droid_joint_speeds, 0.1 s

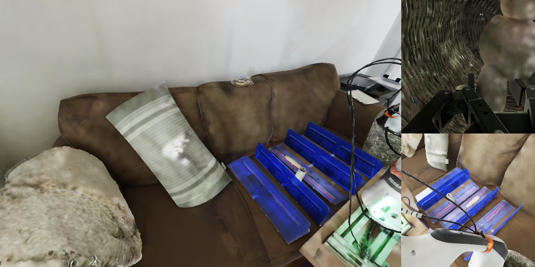R joints -85 81 15 -66 -11 155 -82, 221 -717 144, 18 -14 -97, -12 98 -17, 48. Camera 2 738 883, 68 -44 -59, -51 -86 5

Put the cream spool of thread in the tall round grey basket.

[0.01, -0.01, -0.01, -0.02, 0.01, 0.01, 0.00, 0.46]
